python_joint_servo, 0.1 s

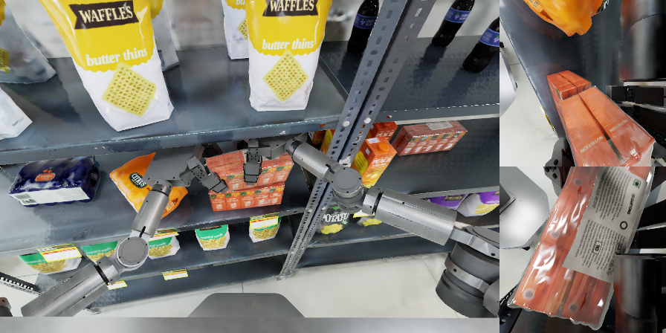R joints 148 -95 8 45 -52 -17 -63, 494 -11 178, -12 11 -99, -98 13 13, 37, tips -103 -19 159, -129 -96 135, -99 -106 127, -51 -80 43, -35 -101 42. L joints -104 -84 -44 73 -76 34 -140, 473 93 168, 10 -48 -87, 89 43 -14, 42, tips -104 23 157, -123 103 135, -93 113 137, -47 83 41, -29 104 41. Torso joints 13. Base. Head 0 50. Camera 37 -3 706, 65 -1 -76, 0 -100 1
right.servo_j([2.585, -1.664, 0.136, 0.787, -0.913, -0.290, -1.107])
right.gripper.move(0.037)
right.move_thumb(-0.103, -0.019, 0.159)
right.move_index(-0.129, -0.096, 0.135)
right.move_middle(-0.099, -0.106, 0.127)
right.move_ring(-0.051, -0.080, 0.043)
right.move_little(-0.035, -0.101, 0.042)
left.servo_j([-1.820, -1.468, -0.776, 1.273, -1.327, 0.600, -2.439])
left.gripper.move(0.042)
left.move_thumb(-0.104, 0.023, 0.157)
left.move_index(-0.123, 0.103, 0.135)
left.move_middle(-0.093, 0.113, 0.137)
left.move_ring(-0.047, 0.083, 0.041)
left.move_little(-0.029, 0.104, 0.041)
torso.move(0.013)
base.move(0.000, 0.000, 0.000)
head.move(-0.001, 0.873)

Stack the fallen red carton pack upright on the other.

right.servo_j([2.596, -1.675, 0.135, 0.760, -0.898, -0.269, -1.098])
right.gripper.move(0.020)
right.move_middle(-0.100, -0.106, 0.128)
right.move_little(-0.035, -0.101, 0.041)
left.servo_j([-1.810, -1.482, -0.802, 1.290, -1.376, 0.566, -2.375])
left.gripper.move(0.026)
left.move_ring(-0.047, 0.083, 0.040)
left.move_little(-0.029, 0.104, 0.040)
